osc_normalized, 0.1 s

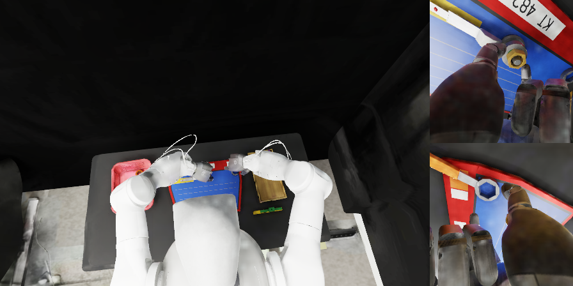R 483 -145 66, 20 -11 -97, -51 -86 -1, 58, tips -56 -61 199, -53 -130 199, -26 -77 96, -8 -80 90, 10 -87 79. L 468 25 61, 34 -7 -94, -17 -98 1, 40, tips -50 71 195, -48 119 196, -25 79 99, -6 81 93, 14 87 83. Camera 62 -8 1295, 43 -3 -90, -9 -100 -1

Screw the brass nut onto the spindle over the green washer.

[0.005, 0.000, -0.044, -0.027, -0.066, 0.073, -0.23, 0.000, 0.000, 0.000, 0.000, 0.000, 0.000, 0.000, 0.000, 0.000, 0.000, 0.000, 0.000, 0.000, 0.000, 0.000, 0.001, -0.002, 0.001, 0.000, 0.000, 0.000, 0.08, 0.000, 0.000, 0.000, 0.000, 0.000, 0.000, 0.000, 0.000, 0.000, 0.000, 0.000, 0.000, 0.000, 0.000, 0.000]
